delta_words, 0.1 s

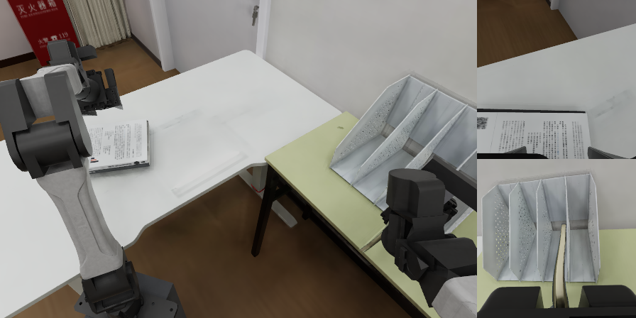R 339 509 315, 62 41 67, 68 14 -72, 8. L -361 569 681, -2 69 72, 97 -17 18, 74. Camera 716, 2 75 66, 100 -2 0

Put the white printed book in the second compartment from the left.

R right 23 up 13 near 15 tipnear 1 cw 3 tipright 6 close 8 L left 31 down 33 near 1 tipnear 5 ccw 1 tipleft 6
